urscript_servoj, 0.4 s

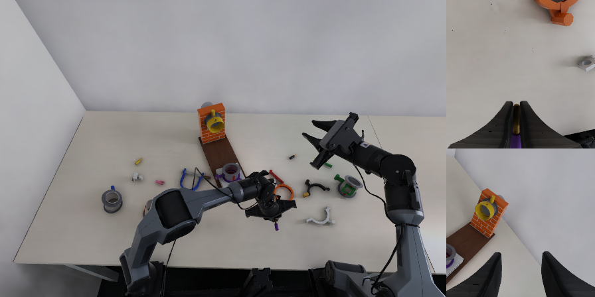R joints -14 62 -67 56 53 -88, 311 -184 404, 75 57 -34, 66 -61 44, 35. L joints -64 118 -86 -17 50 -56, 181 -125 87, -7 -33 -94, 11 -94 32, 5. Camera -117 41 929, 57 2 -82, 3 -100 0
servoj([-0.2475, 1.0794, -1.1667, 0.9788, 0.9199, -1.5290]) # right
rq_move(165) # right
servoj([-1.1203, 2.0528, -1.5061, -0.2945, 0.8757, -0.9828]) # left
rq_move(242) # left

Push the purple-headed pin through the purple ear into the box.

rq_move(167) # right
servoj([-1.0256, 1.9889, -1.5594, -0.5403, 0.7728, -0.9519]) # left
rq_move(255) # left
